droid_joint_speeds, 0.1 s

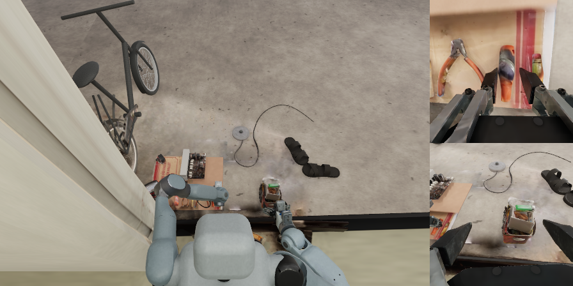R joints -115 32 43 138 60 -19 29, 383 -282 283, 82 9 -57, 12 -99 1, 101. L joints -17 -83 104 -75 -154 1 -49, 495 52 21, 28 13 -95, 0 -99 -14, 32. Camera -102 11 1548, 57 2 -82, 0 -100 -2

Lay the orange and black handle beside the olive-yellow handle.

[0.00, 0.00, 0.00, 0.00, 0.00, 0.00, 0.00, 0.00, -0.02, 0.02, -0.02, -0.02, 0.00, 0.01, -0.01, 0.66]
